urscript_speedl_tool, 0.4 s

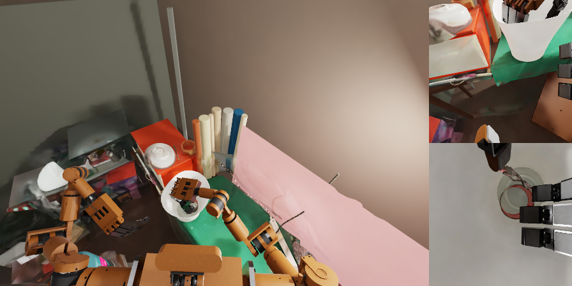R -108 1089 465, 50 84 -19, 16 -30 -94, 48, tips -130 -49 135, -163 -117 126, -122 -132 128, -99 -158 116. L -471 1017 406, 0 63 78, 100 3 -2, 121, tips -132 38 143, -216 178 107, -192 209 104, -162 233 93. Camera 1210, 2 75 66, 100 -3 0

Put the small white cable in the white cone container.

speedl(in_tool([-0.014, -0.008, 0.025, -0.01, 0.01, 0.00]), a=5) # right
rq_move(152) # right
set_thumb([0.000, 0.000, 0.000]) # right
set_index([0.000, 0.000, 0.000]) # right
set_middle([0.000, 0.000, 0.000]) # right
set_ring([0.000, 0.000, 0.000]) # right
speedl(in_tool([0.000, 0.000, 0.000, 0.00, 0.00, 0.00]), a=5) # left
rq_move(0) # left
set_thumb([0.000, 0.000, 0.000]) # left
set_index([0.000, 0.000, 0.000]) # left
set_middle([0.000, 0.000, 0.000]) # left
set_ring([0.000, 0.000, 0.000]) # left
